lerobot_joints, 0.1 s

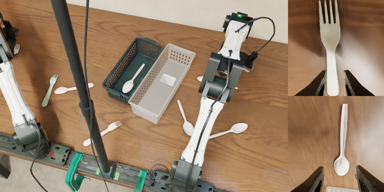R joints -7 141 133 -81 1 85, 476 -318 83, 1 -2 -100, -100 4 -1, 43. L joints 41 142 123 -70 -1 42, 357 574 36, 1 3 -100, 1 -100 -3, 26. Camera -278 -197 977, 52 14 -84, 26 -97 0
{"right_j1.pos": -7.0, "right_j2.pos": 141.4, "right_j3.pos": 133.5, "right_j4.pos": -81.2, "right_j5.pos": 0.8, "right_j6.pos": 84.6, "right_grip.pos": 47, "left_j1.pos": 40.7, "left_j2.pos": 141.8, "left_j3.pos": 122.7, "left_j4.pos": -69.7, "left_j5.pos": -0.7, "left_j6.pos": 41.7, "left_grip.pos": 28}

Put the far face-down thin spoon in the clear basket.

{"right_j1.pos": -7.0, "right_j2.pos": 141.4, "right_j3.pos": 133.5, "right_j4.pos": -81.2, "right_j5.pos": 0.8, "right_j6.pos": 84.6, "right_grip.pos": 46, "left_j1.pos": 38.7, "left_j2.pos": 130.9, "left_j3.pos": 111.7, "left_j4.pos": -68.3, "left_j5.pos": -0.5, "left_j6.pos": 42.5, "left_grip.pos": 29}
